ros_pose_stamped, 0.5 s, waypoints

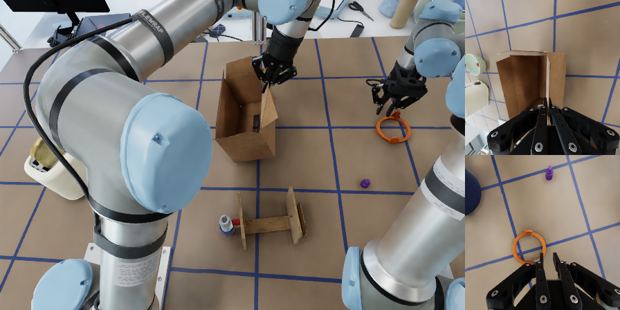R 566 -406 70, -14 5 -99, 28 96 1, 26. L 542 -20 209, -16 30 -94, -3 -95 -30, 3. Camera 1 -2 775, 49 10 -87, 6 -100 -8
right_pose: {position: {x: 0.5663, y: -0.4061, z: 0.0703}, orientation: {x: -0.140, y: -0.987, z: -0.014, w: 0.073}}
right_gripper: {position: 0.0258}
left_pose: {position: {x: 0.5419, y: -0.0201, z: 0.2088}, orientation: {x: -0.985, y: 0.003, z: 0.079, w: 0.154}}
left_gripper: {position: 0.0034}

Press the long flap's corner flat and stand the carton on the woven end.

right_pose: {position: {x: 0.5656, y: -0.4100, z: 0.0657}, orientation: {x: -0.130, y: -0.989, z: -0.008, w: 0.069}}
right_gripper: {position: 0.0255}
left_pose: {position: {x: 0.5408, y: -0.0534, z: 0.1932}, orientation: {x: -0.981, y: 0.001, z: 0.081, w: 0.175}}
left_gripper: {position: 0.0000}
